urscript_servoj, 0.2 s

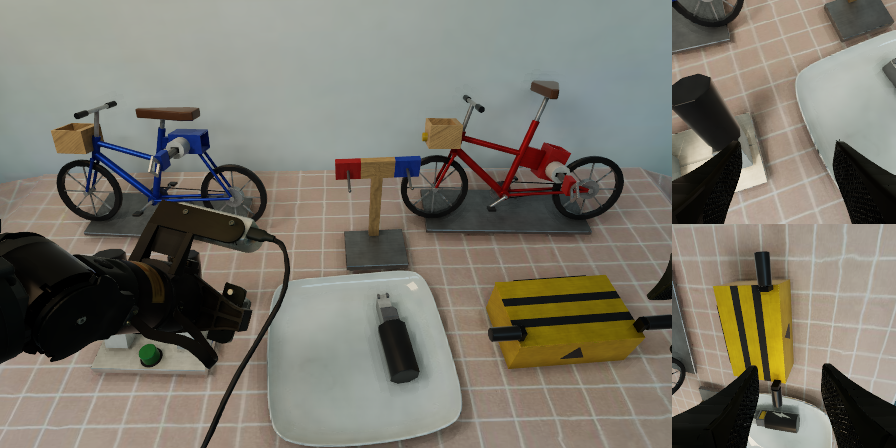R joints -8 67 -50 7 62 78, 237 -302 177, 28 8 -96, -96 -3 -28, 45. L joints -27 73 -41 8 26 -15, 289 160 140, 54 -17 -82, -33 -95 -2, 65. Camera 15 16 541, 70 1 -72, 0 -100 -2
servoj([-0.1332, 1.1666, -0.8697, 0.1278, 1.0851, 1.3622]) # right
rq_move(139) # right
servoj([-0.4758, 1.2827, -0.7141, 0.1347, 0.4509, -0.2648]) # left
rq_move(89) # left

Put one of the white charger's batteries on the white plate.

rq_move(140) # right
servoj([-0.3922, 1.2946, -0.7543, 0.1410, 0.4990, -0.3129]) # left
rq_move(85) # left
